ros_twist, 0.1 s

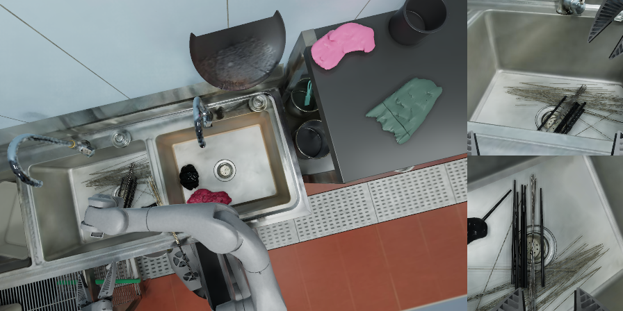R 485 234 291, 14 35 -93, 52 77 37, 43. L 253 342 327, 80 1 -60, 3 -100 1, 119. Camera 412 -264 1249, 8 -3 -100, -35 -94 0

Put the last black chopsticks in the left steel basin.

finished: true
